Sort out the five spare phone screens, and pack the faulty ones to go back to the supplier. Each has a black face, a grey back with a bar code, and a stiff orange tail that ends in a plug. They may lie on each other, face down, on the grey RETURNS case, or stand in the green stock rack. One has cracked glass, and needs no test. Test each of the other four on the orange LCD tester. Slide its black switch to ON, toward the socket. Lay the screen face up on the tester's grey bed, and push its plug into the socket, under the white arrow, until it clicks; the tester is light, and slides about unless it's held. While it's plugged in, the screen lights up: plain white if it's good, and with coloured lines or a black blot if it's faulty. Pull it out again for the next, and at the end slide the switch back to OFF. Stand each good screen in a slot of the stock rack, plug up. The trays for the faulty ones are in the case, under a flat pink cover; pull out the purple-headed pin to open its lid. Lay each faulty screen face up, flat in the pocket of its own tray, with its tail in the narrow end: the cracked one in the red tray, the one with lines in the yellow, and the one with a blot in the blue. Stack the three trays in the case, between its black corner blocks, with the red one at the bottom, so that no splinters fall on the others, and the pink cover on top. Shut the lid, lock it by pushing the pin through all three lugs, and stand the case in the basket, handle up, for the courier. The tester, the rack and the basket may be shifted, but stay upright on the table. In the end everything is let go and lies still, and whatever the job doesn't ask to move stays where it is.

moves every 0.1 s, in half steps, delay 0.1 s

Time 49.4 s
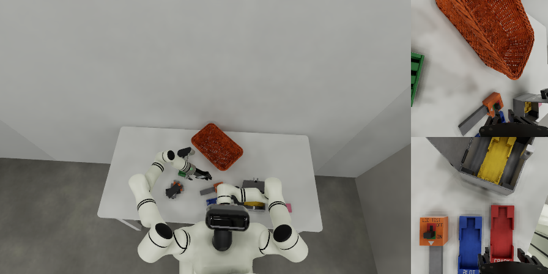C561 R511844320500600499525499403058e565758322 L496826363563578493577437492020e425744323

R560470529501514493500
R598480545501524490500
R619484554501530487500
R631486556501534484500
R625486553501532487500e576490477
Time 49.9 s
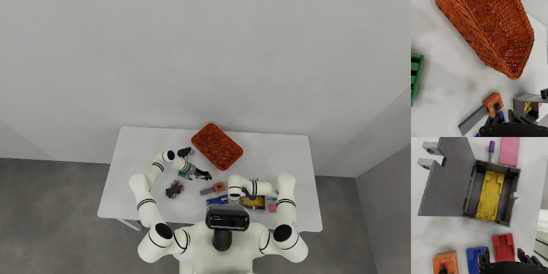C561 R530837328507600499508498400058e576752324 L496826363563578493577437492020e425744323

R603490542502526489500e560496477
R587496527501522490500
R546508515501512496500
R522522509
R504518501
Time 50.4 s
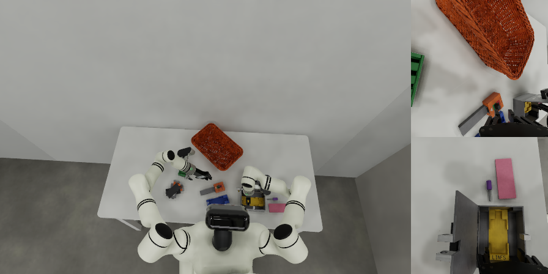C561 R550836337514599498490500400058e588749320 L496826363563578493577437492020e425744323

R501506499
hold
hold
R508478500
R514456502500500503500
R545456498502500524500
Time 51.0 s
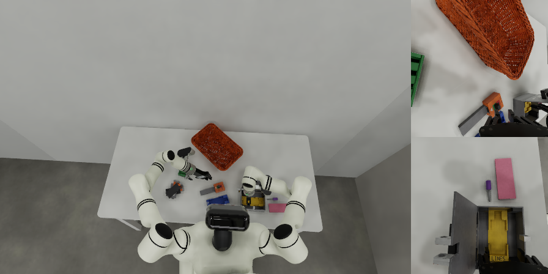C561 R551834336513599498490499400058e591749318 L496826363563578493577437492020e425744323

R572468490504498542500
R588508481503506532500
R572540482499508521500e566510394
R536546487498506511500e522524441
R518542495497506503500
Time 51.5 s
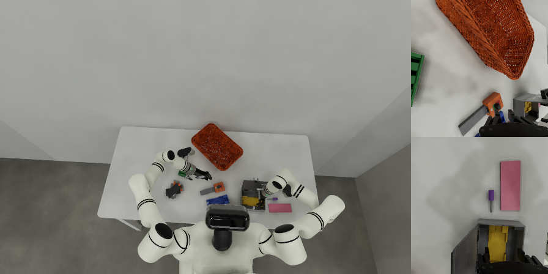C561 R563834335487599501493500400058e612745299 L496826363563578493577437492020e425744323

R500522500
R499508501
hold
hold
hold
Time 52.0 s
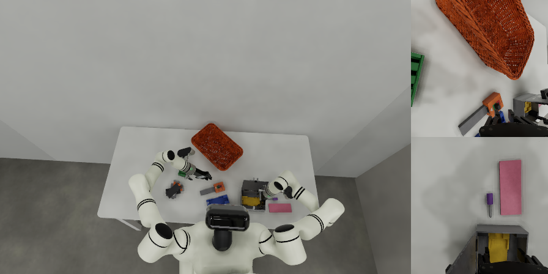C561 R564837335486599500491499400058e612748297 L496826363563578493577437492020e425744323

hold
R500514497
R498526496
R500532494
R499530499
R499526499
R497524500
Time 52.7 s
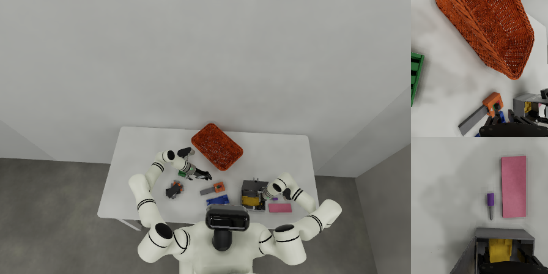C561 R564844335486599500492499400058e611751296 L496826363563578493577437492020e425744323

R499520499
R499516499
R500514500
R500512500
R500508500
